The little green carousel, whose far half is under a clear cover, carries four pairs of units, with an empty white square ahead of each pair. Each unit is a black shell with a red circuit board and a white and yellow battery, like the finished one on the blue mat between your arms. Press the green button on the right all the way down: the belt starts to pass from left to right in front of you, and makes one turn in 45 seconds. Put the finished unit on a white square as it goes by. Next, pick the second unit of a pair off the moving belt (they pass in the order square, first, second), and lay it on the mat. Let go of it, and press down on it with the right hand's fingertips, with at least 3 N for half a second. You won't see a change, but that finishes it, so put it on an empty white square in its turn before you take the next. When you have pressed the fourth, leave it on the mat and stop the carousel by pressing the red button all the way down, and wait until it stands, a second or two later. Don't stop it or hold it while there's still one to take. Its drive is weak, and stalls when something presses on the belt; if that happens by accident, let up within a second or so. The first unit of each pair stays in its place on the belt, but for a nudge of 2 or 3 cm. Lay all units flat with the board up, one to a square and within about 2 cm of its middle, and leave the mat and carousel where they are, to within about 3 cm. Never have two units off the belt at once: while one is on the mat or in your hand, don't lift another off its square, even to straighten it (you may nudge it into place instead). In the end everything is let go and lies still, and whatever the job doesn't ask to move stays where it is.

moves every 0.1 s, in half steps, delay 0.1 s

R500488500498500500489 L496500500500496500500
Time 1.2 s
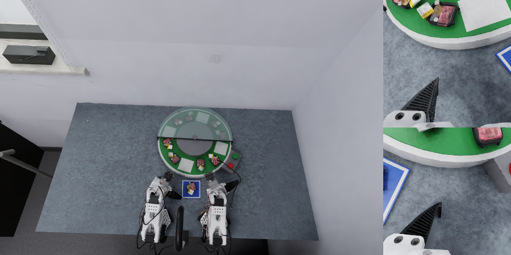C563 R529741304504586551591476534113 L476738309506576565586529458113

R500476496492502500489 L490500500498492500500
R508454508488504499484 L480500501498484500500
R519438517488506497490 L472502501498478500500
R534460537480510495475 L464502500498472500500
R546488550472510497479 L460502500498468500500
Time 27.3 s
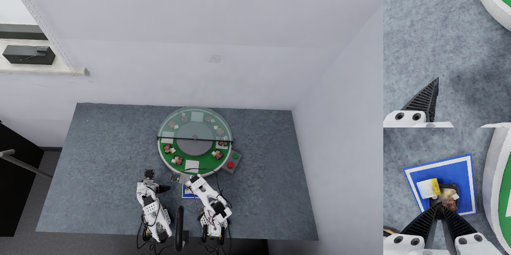C563 R506743299502600502525497597000 L456738306472577557596528509113

R502500502496502498514
R496488510496500496507
R496490494496500496525
R499494476498500498520
R500498464500500500537
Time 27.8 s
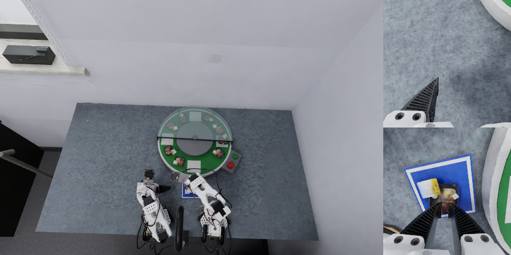C563 R505741298503600501525498597024 L456738306472577557596528509113

R498502460500498500526
R501508470498498498528
R503512482498498498515
R502520490500500500509
R502528492
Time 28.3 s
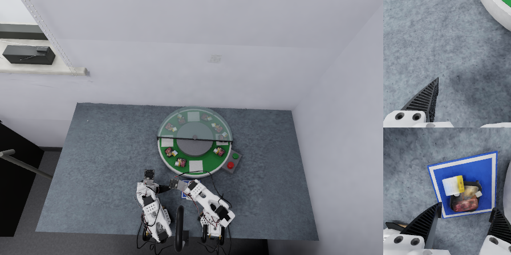C563 R505743292503600501524498597061 L456738306472577557596528509113

R506522502498498498492
R510516510496498496492
R511510518496500496483
R511506522498502498487
R511506514496504498474
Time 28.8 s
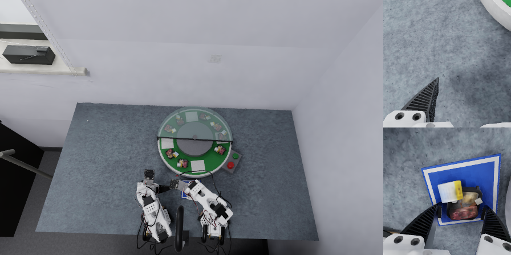C563 R506746294503600501522499597044 L456738306472577557596528509113

R506506504496504498480
R506506500496502498487
R506506498498502498489
R506506498498502498489
R506504500498502498489
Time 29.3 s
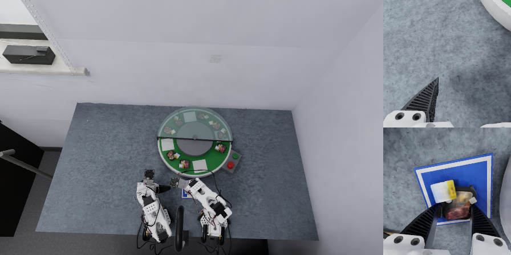C563 R506746295503600501523499597036 L456738306472577557596528509113

R500494504
R496486506
R498472504
R498456504
R498444504
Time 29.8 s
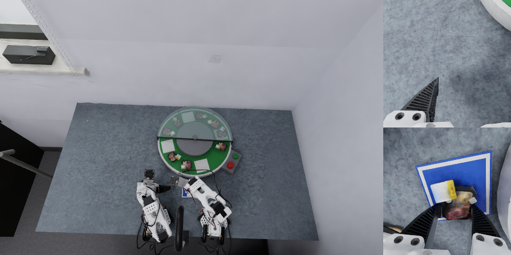C563 R506742295506600497524501597036 L456738306472577557596528509113

R496436504
R496458504
R496484504
R498494500
R500494500
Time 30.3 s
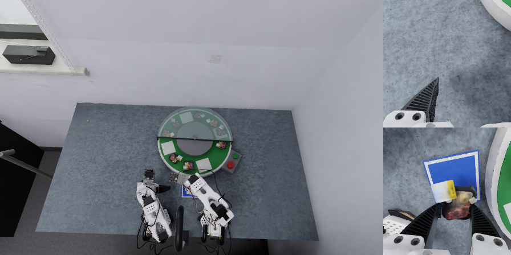C563 R506735296505600498524500597036 L456738306472577557596528509113

R500494500
R498494500
R498496502
hold
hold
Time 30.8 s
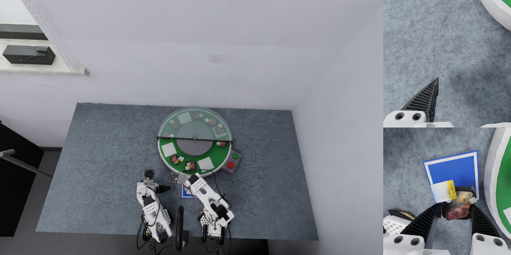C563 R506734296504600499524500597036 L456738306472577557596528509113

hold
hold
hold
hold
hold
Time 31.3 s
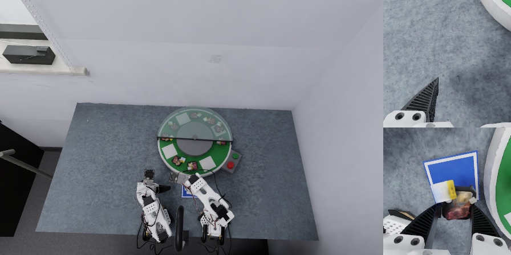C563 R506734296504600499524500597036 L456738306472577557596528509113

hold
hold
hold
hold
hold
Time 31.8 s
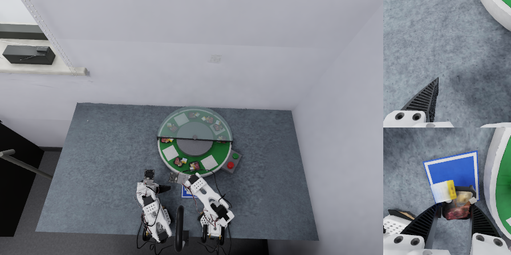C563 R506734296504600499524500597036 L456738306472577557596528509113

hold
hold
hold
hold
hold
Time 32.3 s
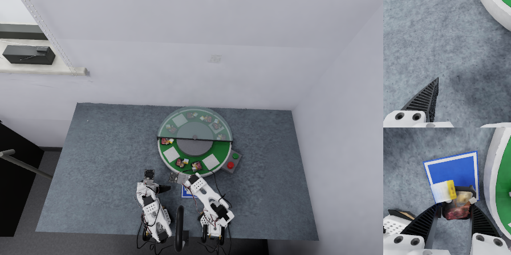C563 R506734296504600499524500597036 L456738306472577557596528509113

hold
hold
hold
hold
hold
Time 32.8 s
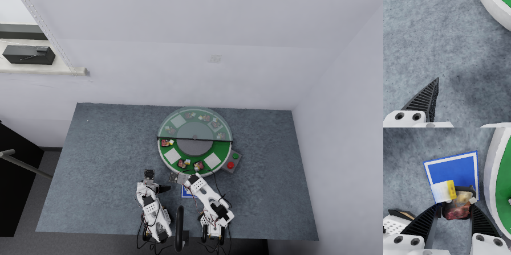C563 R506734296504600499524500597036 L456738306472577557596528509113

hold
hold
hold
hold
hold
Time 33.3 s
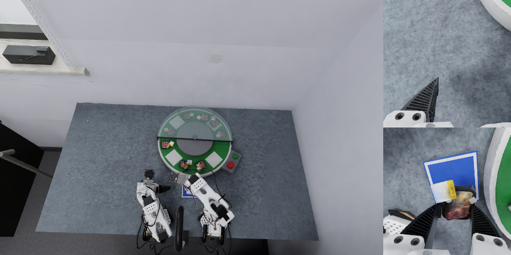C563 R506734296504600499524500597036 L456738306472577557596528509113

hold
hold
hold
R489494519500504500490
R478486537500508500490
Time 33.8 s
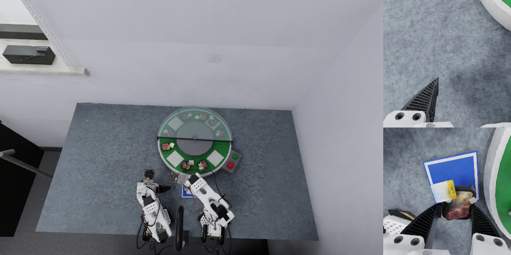C563 R504733298502600501524498597036 L456738306472577557596528509113

R463492566498514498490
R450502586498516498490
R448508594498516500490
R454510588498514500490
R471510557498510500490
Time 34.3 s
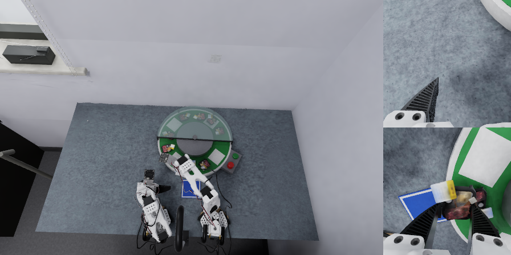C563 R493731317502600501533498594036 L456738306472577557596528509113

R478514547504506504490
R482516541510502508490
R495520520502498500490
R506528502492496494490
R510530494488494493490
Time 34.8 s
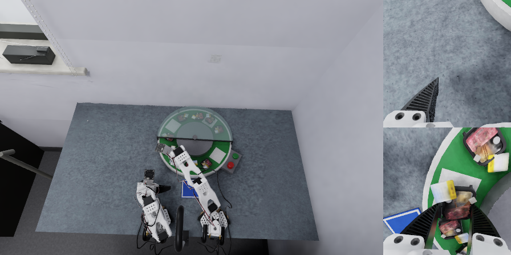C563 R489734325500600504534497594036 L456738306472577557596528509113

R510528494490494492490
R510522494494494496490
R512520493496494496490
R510510492498492498516
R508502490500492500516
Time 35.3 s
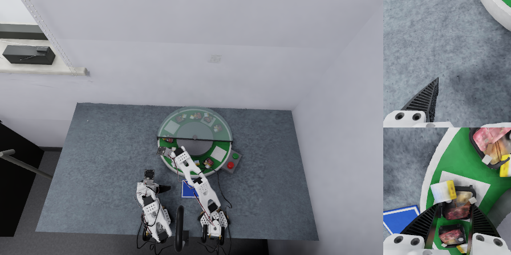C563 R492738323503600499528500596038 L456738306472577557596528509113

R507496488498494498513
R510492490498494498500
R510484492500492500500
R510478494498492500500
R506476500498478498500
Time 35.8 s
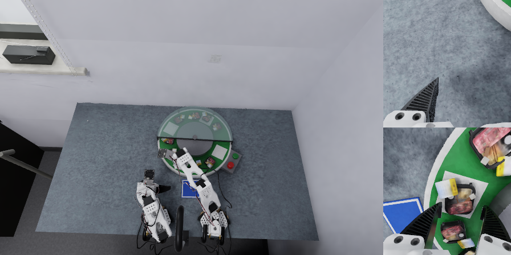C563 R493735321503600500521500598050 L456738306472577557596528509113

R504480504498464498500
R501490512500440500505
R501502514500418500505
R501506514500412498506
R501506514502412498500
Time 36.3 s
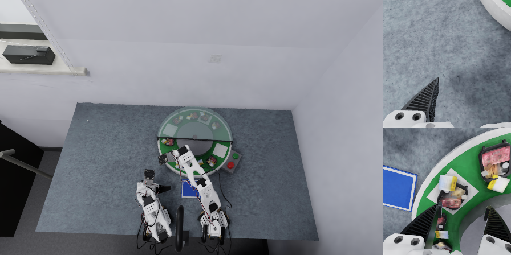C563 R495731323502600504459498591055 L456738306472577557596528509113

R500504510502434498500
R500504508502456498500
R500504506500478500500
R502506500
R502506498
